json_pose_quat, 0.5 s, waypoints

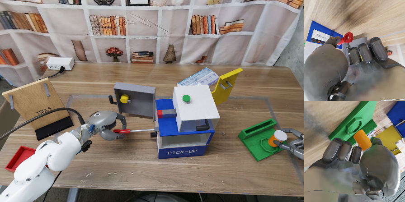R 479 -441 85, 47 73 -50, -80 59 11, 39, tips -58 -133 239, -55 -182 239, -21 -135 138, -1 -137 134, 13 -143 127. L 493 176 113, 4 -46 -89, 100 7 0, 13, tips -59 154 214, -60 177 215, -33 154 123, -15 157 118, 1 164 112. Camera 107 65 789, 63 0 -78, 0 -100 0
{"right": {"position": [0.479, -0.441, 0.085], "rotation": [0.424, -0.363, 0.785, 0.269], "gripper": 0.039, "thumb": [-0.058, -0.133, 0.239], "index": [-0.055, -0.182, 0.239], "middle": [-0.021, -0.135, 0.138], "ring": [-0.001, -0.137, 0.134], "little": [0.013, -0.143, 0.127]}, "left": {"position": [0.493, 0.176, 0.113], "rotation": [0.176, 0.662, 0.710, -0.162], "gripper": 0.013, "thumb": [-0.059, 0.154, 0.214], "index": [-0.060, 0.177, 0.215], "middle": [-0.033, 0.154, 0.123], "ring": [-0.015, 0.157, 0.118], "little": [0.001, 0.164, 0.112]}}

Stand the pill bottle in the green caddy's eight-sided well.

{"right": {"position": [0.481, -0.437, 0.073], "rotation": [0.425, -0.362, 0.785, 0.268], "gripper": 0.022}, "left": {"position": [0.495, 0.159, 0.113], "rotation": [0.179, 0.664, 0.709, -0.160], "gripper": 0.000, "thumb": [-0.060, 0.153, 0.215]}}
